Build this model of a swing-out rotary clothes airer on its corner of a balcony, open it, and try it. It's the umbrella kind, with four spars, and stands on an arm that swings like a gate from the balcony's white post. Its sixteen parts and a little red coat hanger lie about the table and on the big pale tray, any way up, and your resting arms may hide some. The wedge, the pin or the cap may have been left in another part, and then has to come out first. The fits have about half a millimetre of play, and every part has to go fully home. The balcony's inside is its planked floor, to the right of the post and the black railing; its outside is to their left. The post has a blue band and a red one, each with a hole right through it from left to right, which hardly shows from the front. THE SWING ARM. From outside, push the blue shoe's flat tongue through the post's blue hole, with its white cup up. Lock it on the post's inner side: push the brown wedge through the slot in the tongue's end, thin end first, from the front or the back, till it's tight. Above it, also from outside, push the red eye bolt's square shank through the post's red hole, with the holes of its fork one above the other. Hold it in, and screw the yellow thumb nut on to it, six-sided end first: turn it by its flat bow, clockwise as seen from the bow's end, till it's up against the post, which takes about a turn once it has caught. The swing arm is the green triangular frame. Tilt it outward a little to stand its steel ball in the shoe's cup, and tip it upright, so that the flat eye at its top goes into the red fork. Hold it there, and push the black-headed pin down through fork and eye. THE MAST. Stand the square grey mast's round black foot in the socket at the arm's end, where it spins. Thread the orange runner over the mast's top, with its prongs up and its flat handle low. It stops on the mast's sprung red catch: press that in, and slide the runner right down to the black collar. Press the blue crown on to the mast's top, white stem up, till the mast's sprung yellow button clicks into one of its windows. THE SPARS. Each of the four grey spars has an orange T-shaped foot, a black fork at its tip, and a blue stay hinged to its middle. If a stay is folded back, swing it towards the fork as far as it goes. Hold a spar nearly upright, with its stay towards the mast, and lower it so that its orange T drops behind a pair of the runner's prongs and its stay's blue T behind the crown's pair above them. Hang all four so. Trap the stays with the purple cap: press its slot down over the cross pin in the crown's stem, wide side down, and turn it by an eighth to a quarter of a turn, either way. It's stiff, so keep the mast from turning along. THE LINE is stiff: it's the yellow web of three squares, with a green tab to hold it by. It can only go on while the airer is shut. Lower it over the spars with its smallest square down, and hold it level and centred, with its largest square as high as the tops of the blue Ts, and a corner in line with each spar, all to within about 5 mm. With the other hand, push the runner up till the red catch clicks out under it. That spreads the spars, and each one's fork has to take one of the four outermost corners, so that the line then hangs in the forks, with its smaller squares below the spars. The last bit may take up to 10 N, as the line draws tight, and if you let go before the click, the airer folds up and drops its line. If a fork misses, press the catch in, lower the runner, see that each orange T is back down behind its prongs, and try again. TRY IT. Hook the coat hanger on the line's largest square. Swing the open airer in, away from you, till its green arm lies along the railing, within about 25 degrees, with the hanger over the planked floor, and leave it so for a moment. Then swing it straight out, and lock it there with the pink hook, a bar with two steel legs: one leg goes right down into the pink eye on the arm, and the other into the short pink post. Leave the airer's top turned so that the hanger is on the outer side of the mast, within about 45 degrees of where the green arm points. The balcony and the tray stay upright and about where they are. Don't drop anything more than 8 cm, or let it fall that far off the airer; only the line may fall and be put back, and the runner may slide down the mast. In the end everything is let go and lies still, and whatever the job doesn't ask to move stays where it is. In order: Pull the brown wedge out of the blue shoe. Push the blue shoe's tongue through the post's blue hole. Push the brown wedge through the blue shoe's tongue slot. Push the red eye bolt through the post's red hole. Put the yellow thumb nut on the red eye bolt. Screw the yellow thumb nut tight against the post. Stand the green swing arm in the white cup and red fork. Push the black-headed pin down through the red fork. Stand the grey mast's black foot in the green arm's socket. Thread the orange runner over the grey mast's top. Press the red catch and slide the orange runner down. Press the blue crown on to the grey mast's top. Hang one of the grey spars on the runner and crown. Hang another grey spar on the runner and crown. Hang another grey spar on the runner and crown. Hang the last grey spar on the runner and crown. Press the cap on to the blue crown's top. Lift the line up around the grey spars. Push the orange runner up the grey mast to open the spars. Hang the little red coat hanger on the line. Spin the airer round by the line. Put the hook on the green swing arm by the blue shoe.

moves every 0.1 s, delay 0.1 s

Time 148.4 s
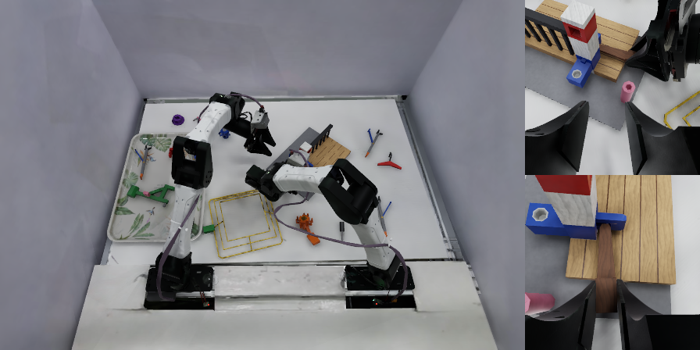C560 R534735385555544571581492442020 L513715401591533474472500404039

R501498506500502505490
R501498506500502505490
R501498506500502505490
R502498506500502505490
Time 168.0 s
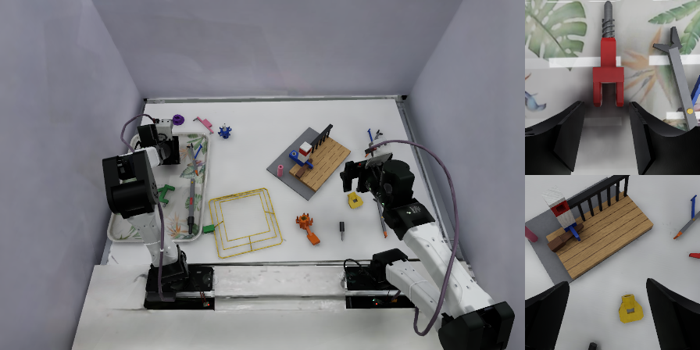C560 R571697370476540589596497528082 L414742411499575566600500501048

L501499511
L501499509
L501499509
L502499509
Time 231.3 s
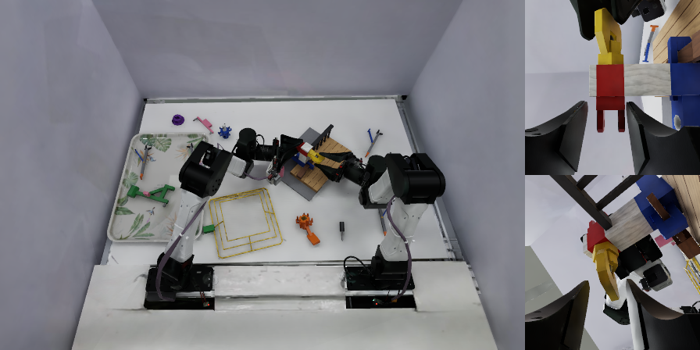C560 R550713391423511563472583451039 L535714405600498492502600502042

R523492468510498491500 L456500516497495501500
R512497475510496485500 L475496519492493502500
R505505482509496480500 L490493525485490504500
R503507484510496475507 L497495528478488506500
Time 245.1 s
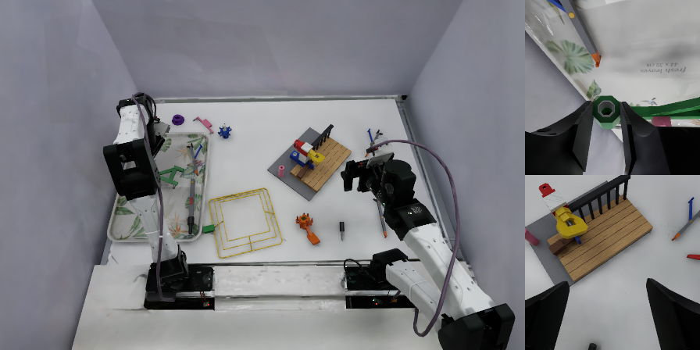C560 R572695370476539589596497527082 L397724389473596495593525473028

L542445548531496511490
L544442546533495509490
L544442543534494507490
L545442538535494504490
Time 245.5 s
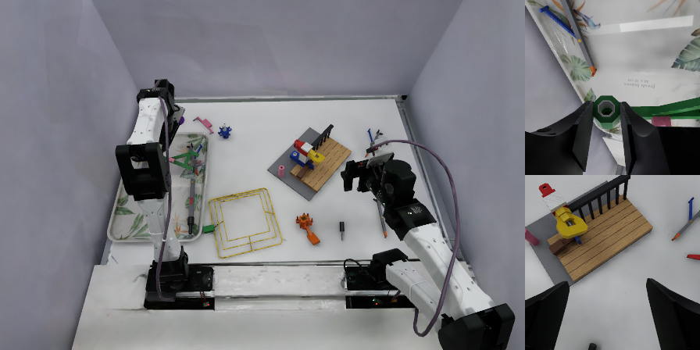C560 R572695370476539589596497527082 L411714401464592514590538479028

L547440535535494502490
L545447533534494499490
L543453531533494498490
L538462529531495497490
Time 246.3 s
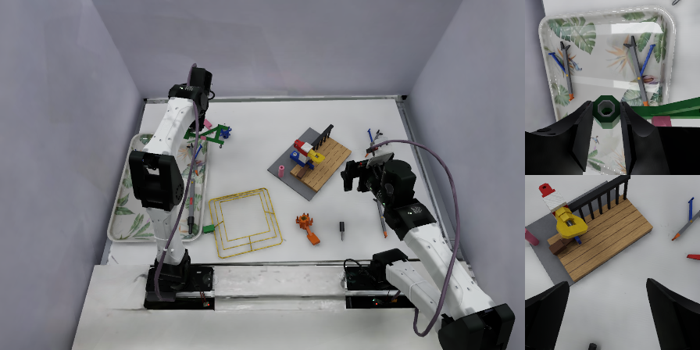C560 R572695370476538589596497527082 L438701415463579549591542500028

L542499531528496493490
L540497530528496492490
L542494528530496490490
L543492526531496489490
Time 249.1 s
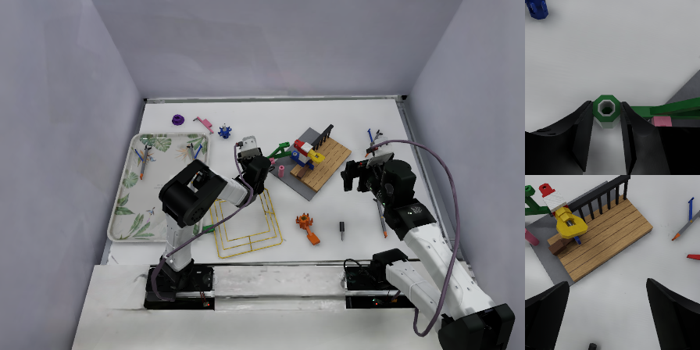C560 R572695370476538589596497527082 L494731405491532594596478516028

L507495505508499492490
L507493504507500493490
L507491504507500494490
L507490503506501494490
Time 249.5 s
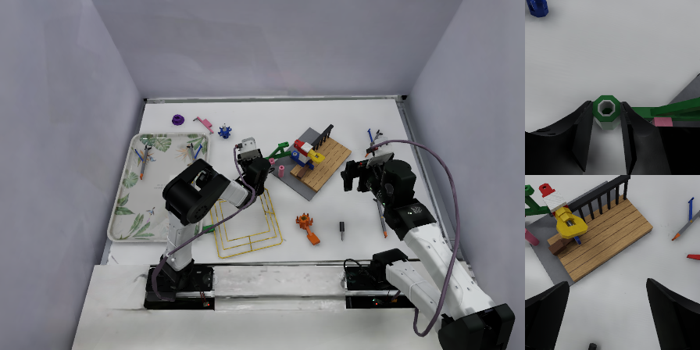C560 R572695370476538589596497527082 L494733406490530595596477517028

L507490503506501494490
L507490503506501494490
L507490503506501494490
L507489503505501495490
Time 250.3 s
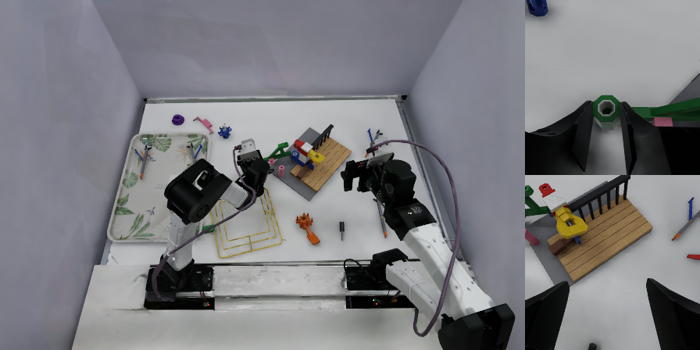C560 R572695370476538589596497527082 L494733406491529595595475517028

L505489504504500496490
L505489503504500496490
L503492499505498497490
L500494494507496498490
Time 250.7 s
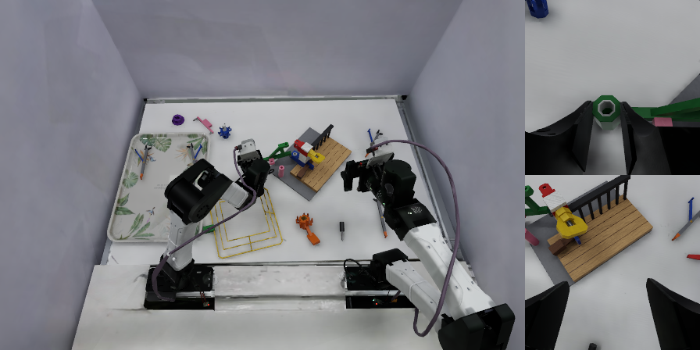C560 R572695370476538589596497527082 L494733406490528596595475517028

L504494497507496497490
L499503498502496502490
L492513499497495505490
L492512501496496506490
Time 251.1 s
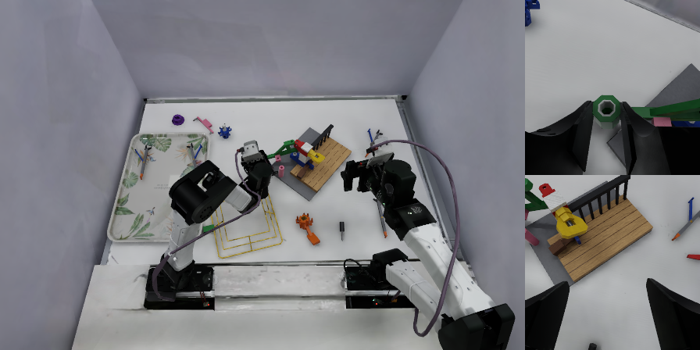C560 R572695370476538589596497527082 L500728406493518598593466513028

L494512502495496507490
L495512503495496507490
L495514502495496507490
L495516501495497507490
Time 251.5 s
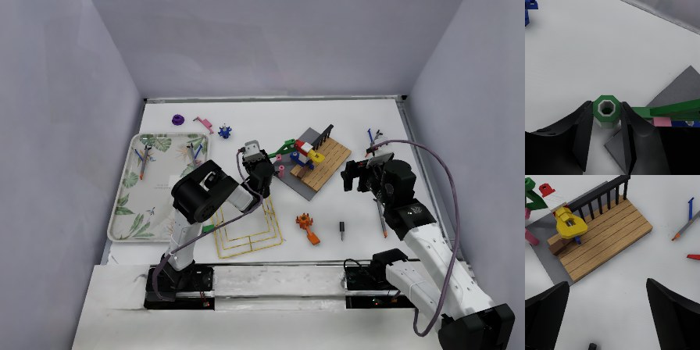C560 R572695370476538589596497527082 L501728407492518598593465514028

L493516500494497507490
L491516499494497507490
L489515499494497508490
L489515498494497508490
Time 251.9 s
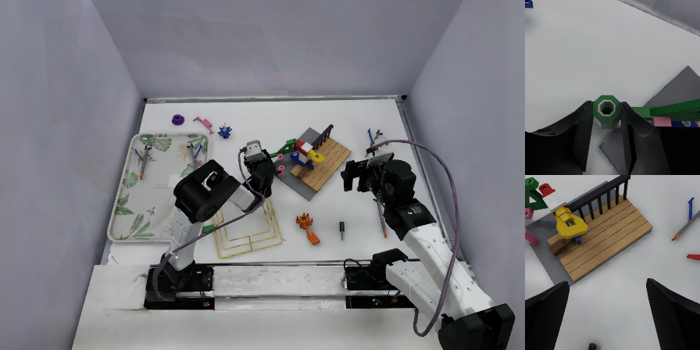C560 R572695370476538589596497527082 L502728407493517598593465513028

L489516498494497508490
L489515498494497508490
L489515498494497508490
L490515498494497508490
L491515498494498507490
L492515497495499506490
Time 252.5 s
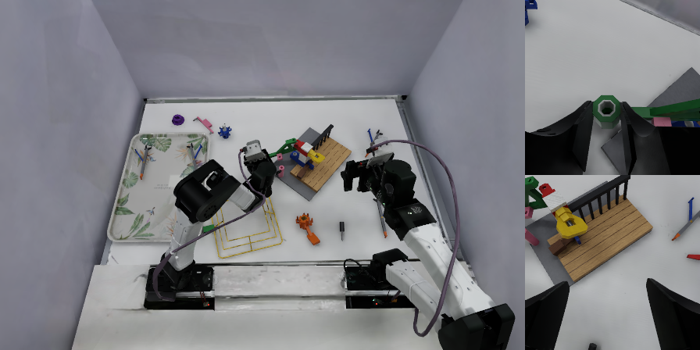C560 R572695370476538589596497527082 L501728407490518598593466516028

L494512498496499505490
L496508498497500504490
L496508498497500504490
L496508498497500503490
L497508498497500503490
L498508497497500503490
L498507497497500503490
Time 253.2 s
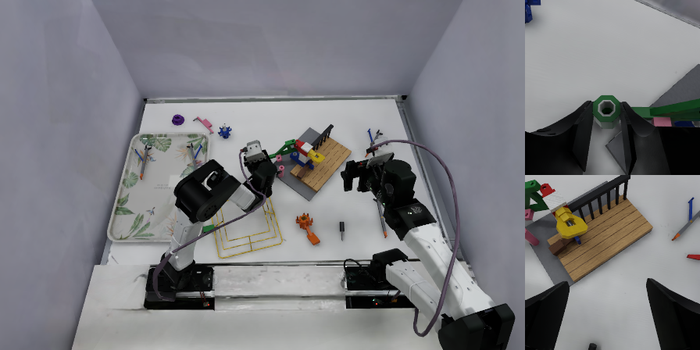C560 R572695370476538589596497527082 L500730407489520597593468517028

L497507497497500503490
L497507498498500503490
L497506498498500504490
L498506497498501504490
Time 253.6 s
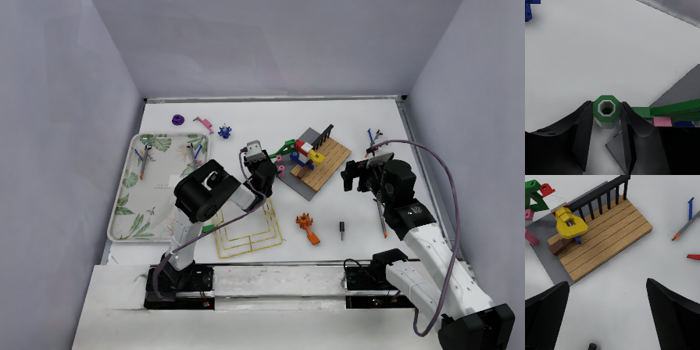C560 R572695370476538589596497527082 L501730407489520597593468517028

L497506498498500504490
L497505498498500503490
L498505498498500503490
L498505498498500503490
L498505498499500503490
L498503499
L499503499
L499502499
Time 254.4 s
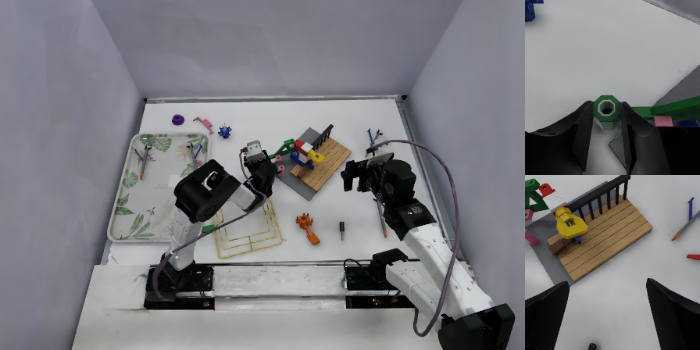C560 R572695370476538589596497527082 L500730407488521597594470518028

L500502499
L505493503503501495490
L505491503503501494490
L505491503503501494490
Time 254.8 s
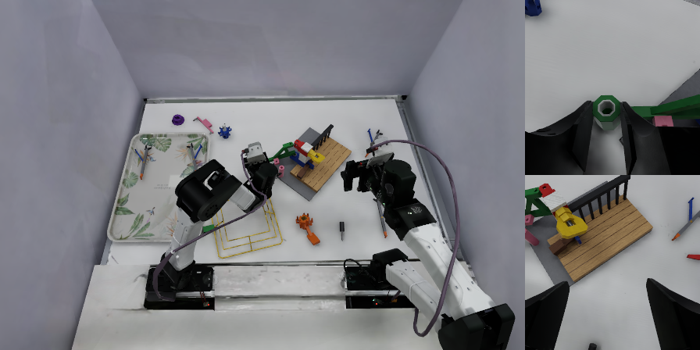C560 R572695370476538589596497527082 L498734406487524596595476519028

L504492502503502496490
L503494501504502499490
L504493501503502503490
L505493501503502507490
L503493501502501506490
L503495501502501504490
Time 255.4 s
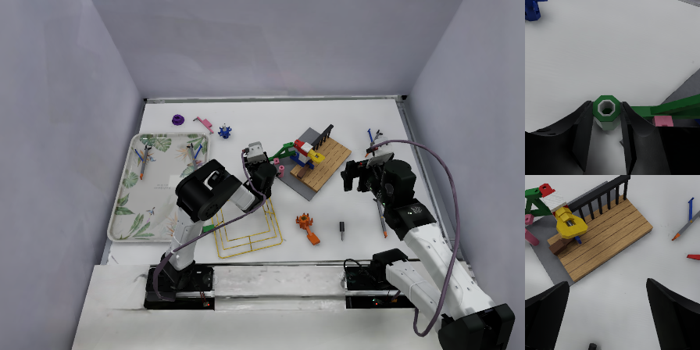C560 R572695370476538589596497527082 L498733406488522597596478517028

L503497500
L503497500
L503498500
L503498500
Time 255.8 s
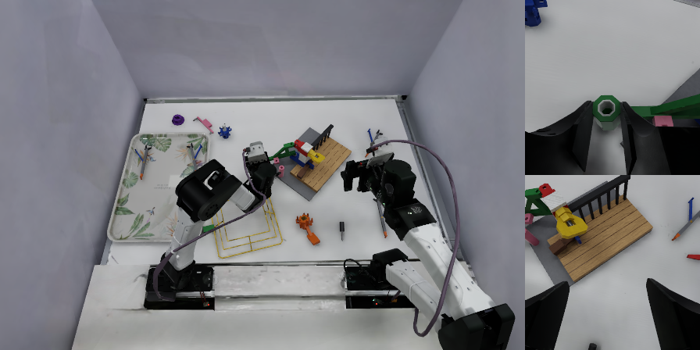C560 R572695370476538589596497527082 L498732406488521597597480516028

L503498500
L503499500
L503499500
L503499500
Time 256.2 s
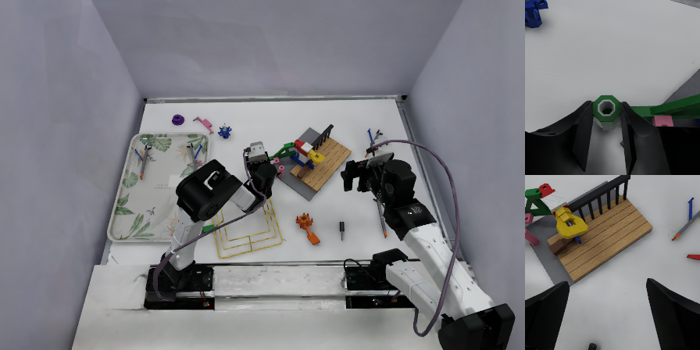C560 R572695370476538589596497527082 L498732406488520597597481516028

L503499500
L503500501
L503500501
L502500501
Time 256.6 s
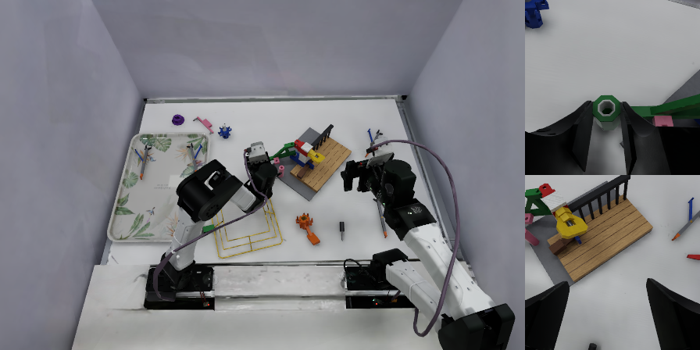C560 R572695370476538589596497527082 L498732406487520597597481517028

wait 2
L502497500499500502490
L502494499499501505490
L502492499499501507490
L502490499498501509490
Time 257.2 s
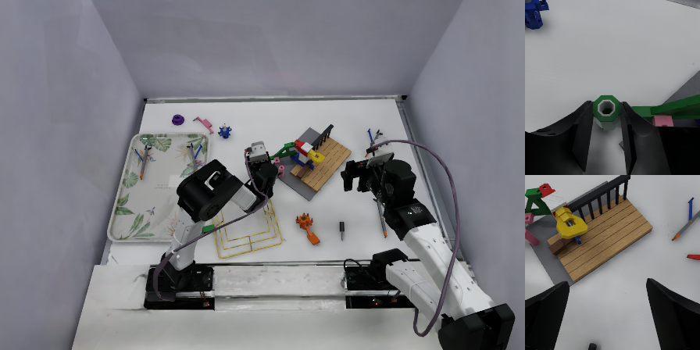C560 R572695370476538589596497527082 L499732406486520597597482517028

L503488499498501510490
L503487499497501511490
L503487499497502510490
L503488499497502510490
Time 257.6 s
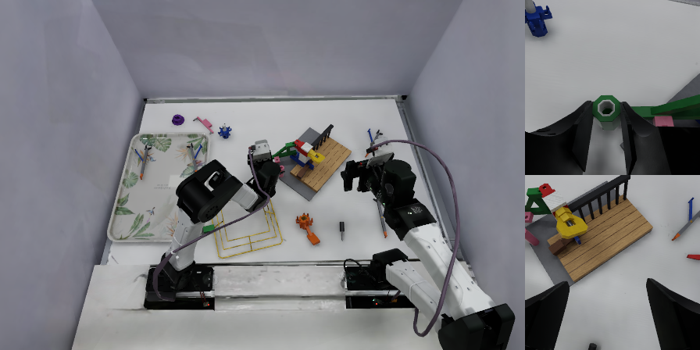C560 R572695370476538589596497527082 L499729406484519597598490518028

L504488499497502509490
L504488499498502509490
L504488499498502509490
L504488499498502509490
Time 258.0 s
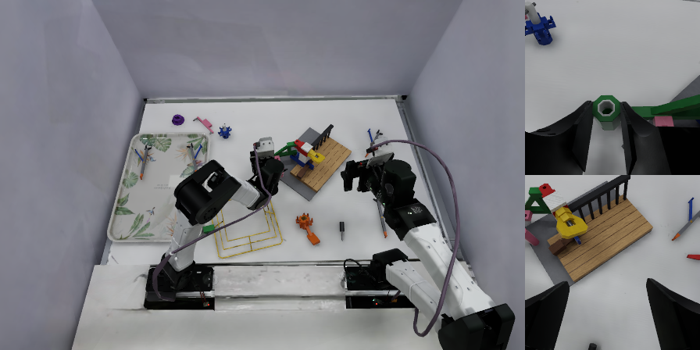C560 R572695370476538589596497527082 L499727407482520596598498518028

L503490499498502506490
L503493499498502504490
L502495499498502502490
L502496499
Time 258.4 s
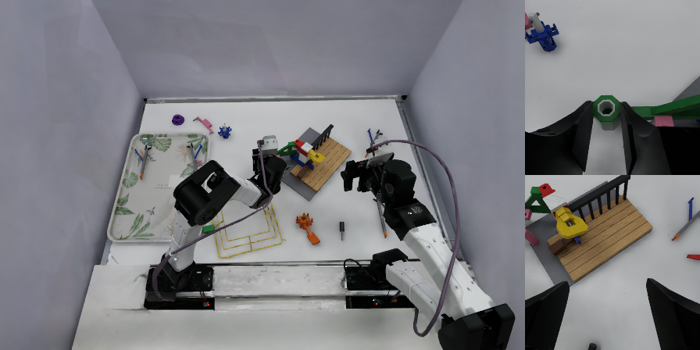C560 R572695370476538589596497527082 L500725407481519596598503518028

L502497499
L502497499
L501497499
L501498499
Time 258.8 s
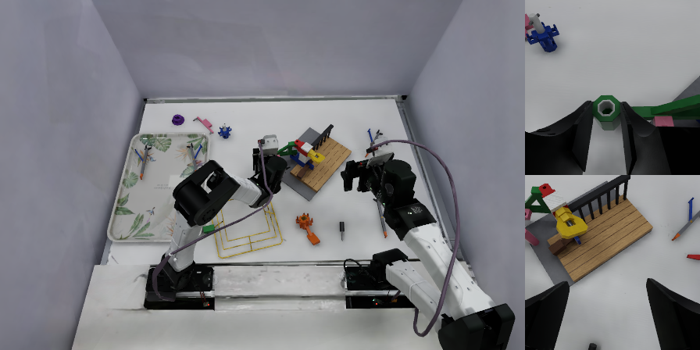C560 R572695370476538589596497527082 L500725407481520596598505518028

L501498499
L502498499
L502498499
L502499499
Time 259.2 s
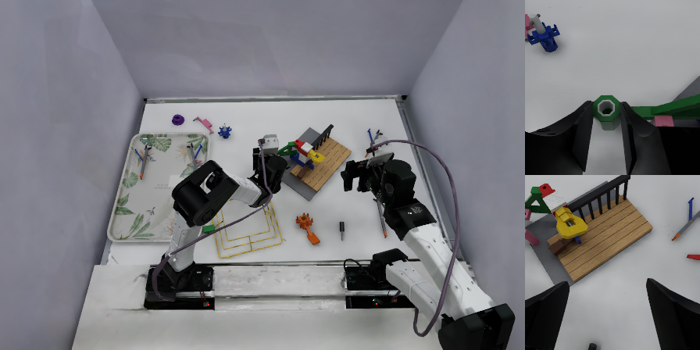C560 R572695370476538589596497527082 L499725406481521596598506518028

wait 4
L502499499502501500490
L503499499503501502490
L503499499502501502490
L503500499
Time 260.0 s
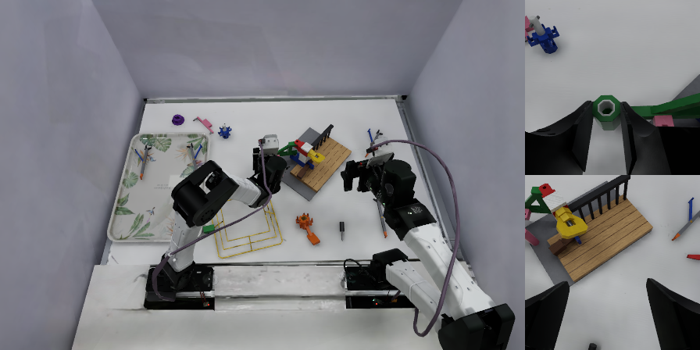C560 R572695370476538589596497527082 L500724406482520596598507517028

L502501499
L502501499
L502501499
L502502499
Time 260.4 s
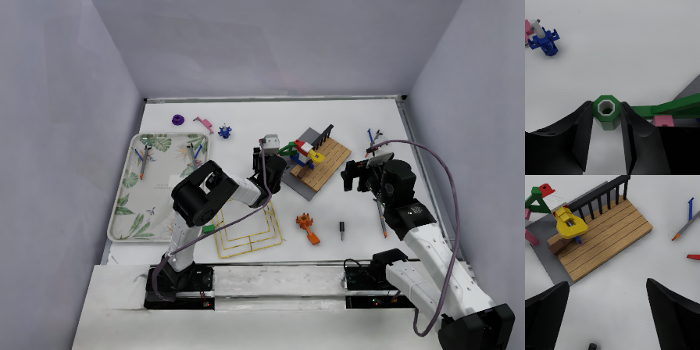C560 R572695370476538589596497527082 L500724407483520597598508516028

L502502499
L502502499
L502502499
L502502499
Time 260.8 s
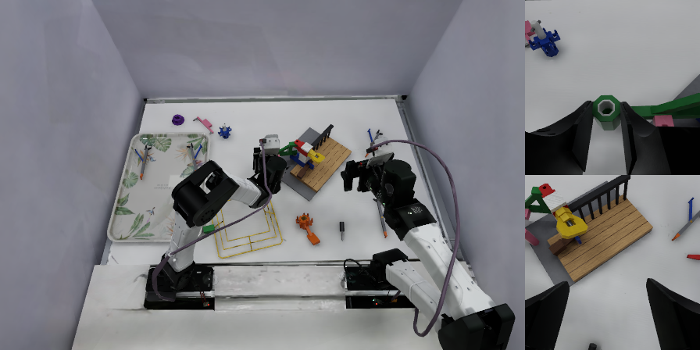C560 R572695370476538589596497527082 L500723406482519597598508516028

L501502500
L501502500
L501502501
L501502500
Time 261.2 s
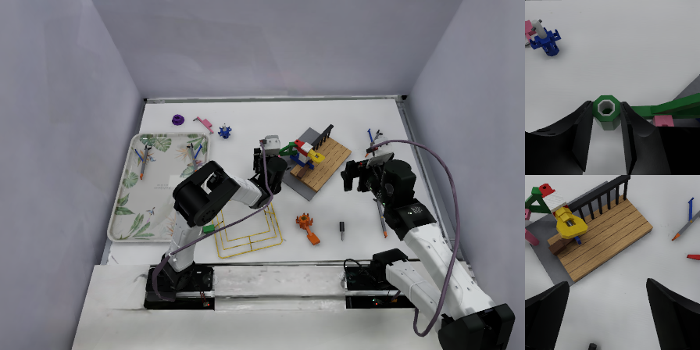C560 R572695370476538589596497527082 L500724406482518597598508517028

hold
R498510498493501501496
R496520496486501502500
R494531493478502502491
R493538489473503502494
R493541483471504502490
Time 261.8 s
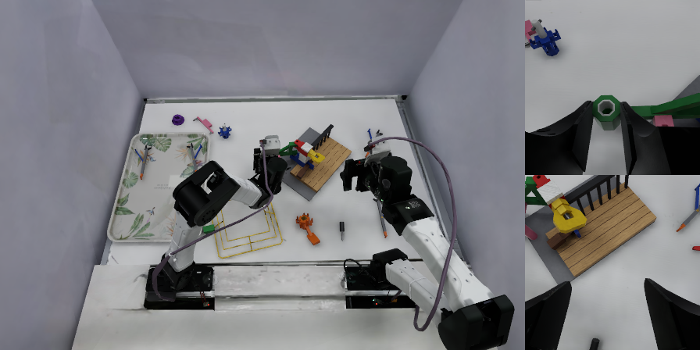C560 R571700371477547585597500526076 L500724406482518597598508517028

R494540479470504502494
R495538475470505501491
R496535474470506501495
R497533471470506500491
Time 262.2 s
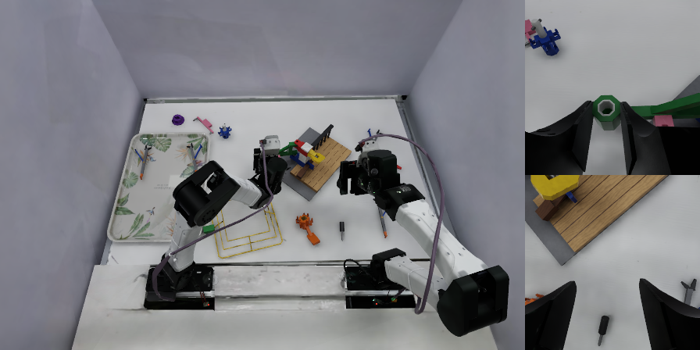C560 R570711367479569570597507521066 L500724406482518597598507517028

R498533469470507499494
R499531466470507498490
R499529464470508497494
R501525463470508496490
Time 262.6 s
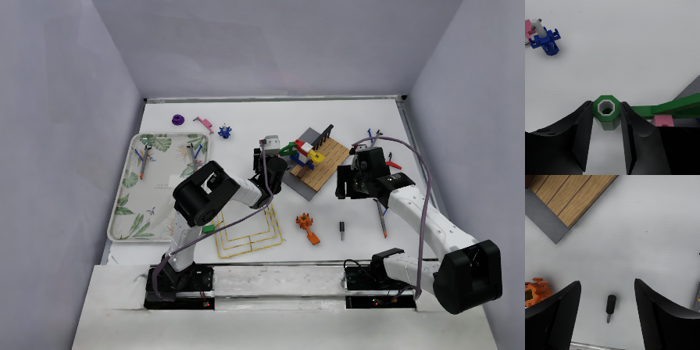C560 R569719361484584551599511513055 L500724406482518597598507517028

R502523462470509495494
R502515468477507496500
R503513468478507496494
R503510469479506495495
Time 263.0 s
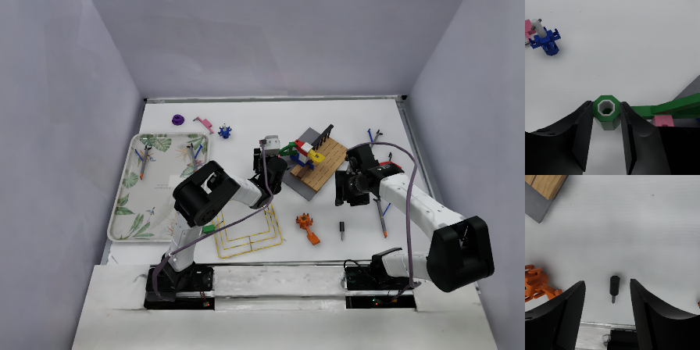C560 R568725355489594532599510504047 L500724406482518597598507517028

R503510470479506495500
R503509470480505495494
R504507471482505495494
R504504473484504495500
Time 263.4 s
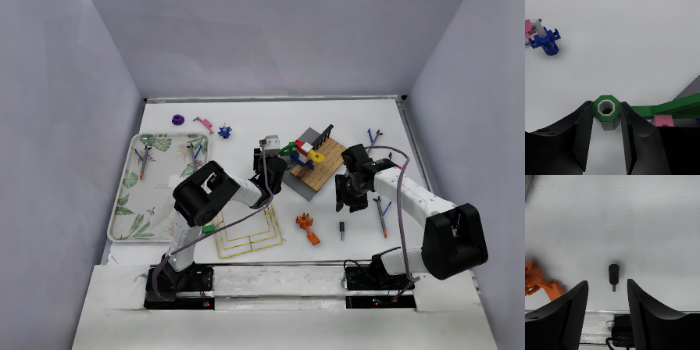C560 R569728351493598518600507498040 L500724406482518597598507517028

R504503474484504495500
R504504474485503495500
R504504474485503495500
R504502477487503496500
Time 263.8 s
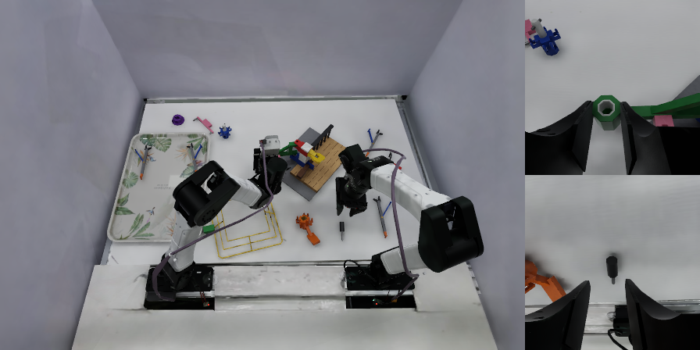C560 R569729348496599510600504495038 L500724406482518597598507517028

R503500480489502496500
R503499483491501497500
R503498484492501497500
R503499484493501497500
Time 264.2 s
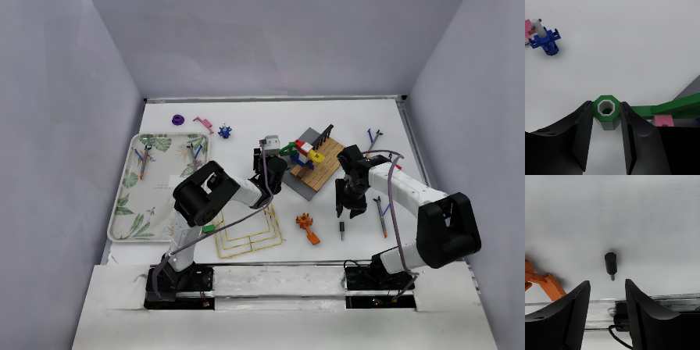C560 R569730347497600507600503493038 L500724406482518597598507517028

R503499484493501497500
R503499485493500498500
R503500488495500498500
R503500492496500499500
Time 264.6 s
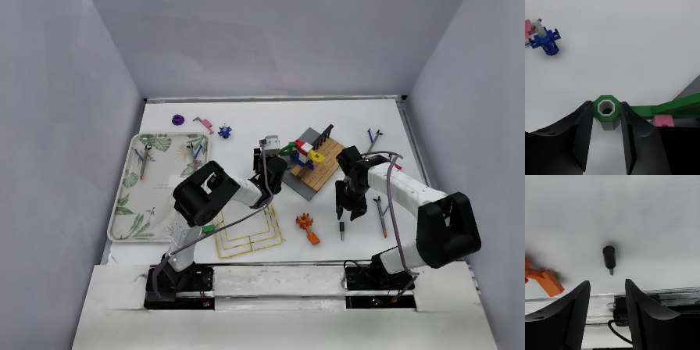C560 R569729344499600503600501493038 L500724406482518597598507517028

R501500496
hold
hold
hold
